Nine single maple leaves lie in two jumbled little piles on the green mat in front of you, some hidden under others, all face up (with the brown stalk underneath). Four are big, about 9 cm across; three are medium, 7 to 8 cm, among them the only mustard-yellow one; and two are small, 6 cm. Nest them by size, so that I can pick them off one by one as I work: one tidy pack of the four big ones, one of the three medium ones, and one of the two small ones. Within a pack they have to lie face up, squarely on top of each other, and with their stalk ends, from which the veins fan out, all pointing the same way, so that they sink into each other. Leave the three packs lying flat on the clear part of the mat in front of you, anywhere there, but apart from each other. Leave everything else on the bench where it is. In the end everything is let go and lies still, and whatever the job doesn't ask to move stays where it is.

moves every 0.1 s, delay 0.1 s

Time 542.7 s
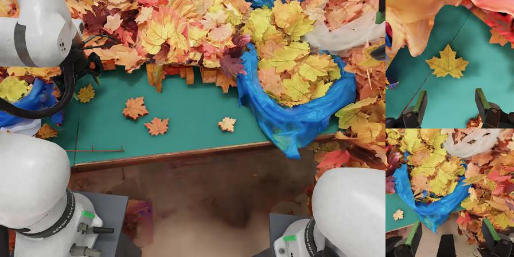C557 R599577357506588548600498490086e568535210 L422663384499600504570498571071e424510309

L496507499495501499500
L499504495496501498500
L500501493497501498500
L500500491497501498500
L501499491497501498500
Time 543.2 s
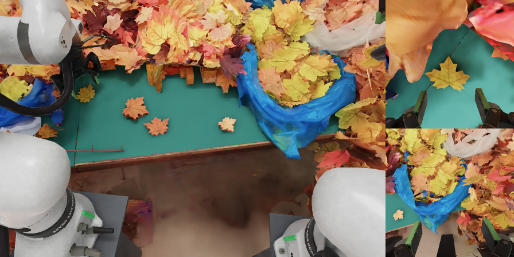C557 R599577357506588548600498490086e568535210 L419666387498600502570500571071e425511315

L501499492497501498500
L501498494
L501497497
L502497499
L502497500
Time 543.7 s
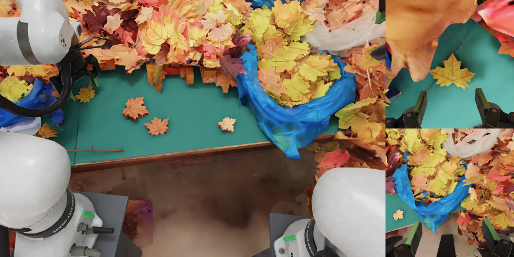C557 R599577357506588548600498490086e568535210 L419666385500600499571501571071e424511314

L501497500
L501498500
L500499499
hold
hold
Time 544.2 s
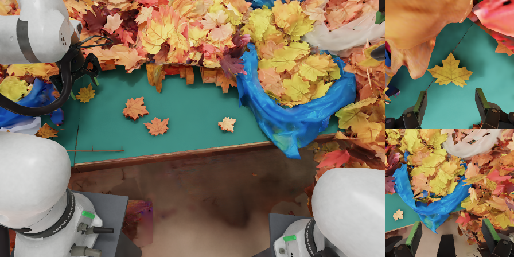C557 R599577357506588548600498490086e568535210 L420665385500600500571500570071e424511314

hold
hold
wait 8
L500507503501501500507
L500514505501502500507
L500521505501502500505
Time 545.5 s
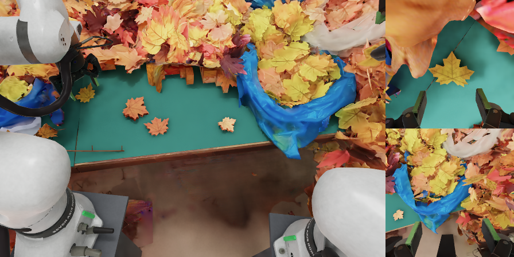C557 R599577357506588548600498490086e568535210 L420666384500600499571500570075e424511314

L499528505
L498530504
L498529504
L498523504
L498518504
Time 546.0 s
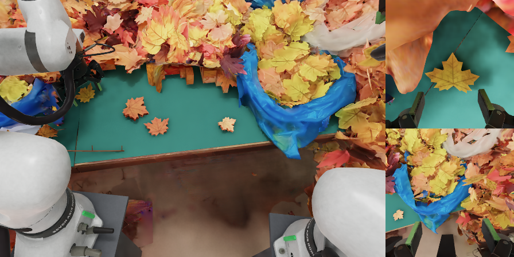C557 R599577357506588548600498490086e568535210 L420672383501600499572500570078e425513320

L498513506
L498509507
L498507507
L498507508
L498507508
L498507507
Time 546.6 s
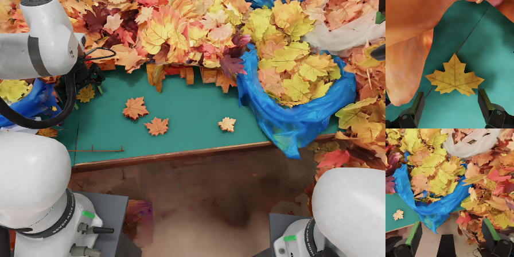C557 R599577357506588548600498490086e568535210 L420674383501600499572500569078e425515322

L499507506
L499505505
L500503504
L500501503
hold
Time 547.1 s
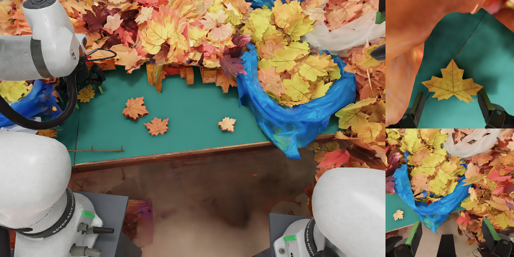C557 R599577357506588548600498490086e568535210 L420676384500600500572500569078e426516325

hold
hold
hold
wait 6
L500499499500500500465
L500498499500500500465
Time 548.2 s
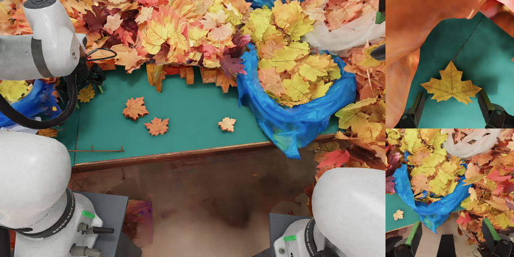C557 R599577357506588548600498490086e568535210 L420676385500600500572500569076e426516325

L500499499500500500469
L500502496499501500478
L500493495498501500482
L500485495498501500483
L501471494498501500483
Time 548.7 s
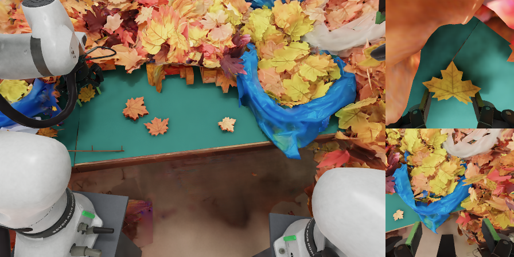C557 R599577357506588548600498490086e568535210 L420675386500600501572499569060e425515323

L502457494
L516455485499504501490
L531458476499507501490
L552471462498511500490
L567483453497515500490
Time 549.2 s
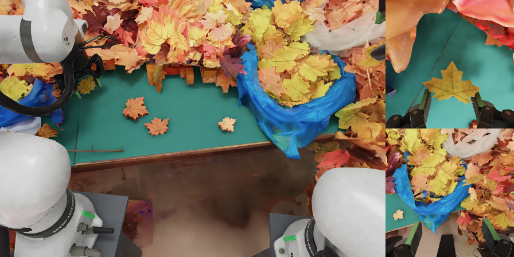C557 R599577357506588548600498490086e568535210 L425664384501600500577499564059e425510312

L576491447497517500490
L578495446497518500490
L578497446497518500490
L577499448497518500490
L573503451497517500490
